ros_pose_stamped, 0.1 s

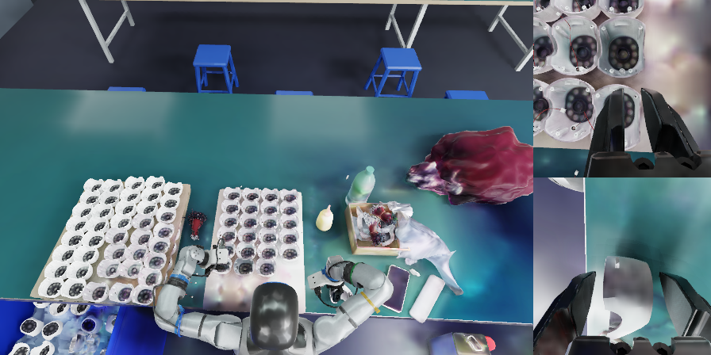R 175 -205 39, -27 -9 -96, 95 14 -29, 59. L 247 194 87, 8 -59 -80, -100 -3 -8, 15. Camera -121 16 1184, 57 3 -82, 4 -100 -1
right_pose: {position: {x: 0.1751, y: -0.2046, z: 0.0394}, orientation: {x: -0.644, y: -0.751, z: 0.125, w: 0.076}}
right_gripper: {position: 0.0587}
left_pose: {position: {x: 0.2470, y: 0.1942, z: 0.0869}, orientation: {x: 0.672, y: -0.670, z: 0.250, w: 0.189}}
left_gripper: {position: 0.0155}

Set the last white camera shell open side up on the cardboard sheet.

right_pose: {position: {x: 0.1752, y: -0.2047, z: 0.0392}, orientation: {x: -0.648, y: -0.748, z: 0.124, w: 0.076}}
right_gripper: {position: 0.0249}
left_pose: {position: {x: 0.2468, y: 0.1943, z: 0.0867}, orientation: {x: 0.673, y: -0.670, z: 0.250, w: 0.189}}
left_gripper: {position: 0.0158}
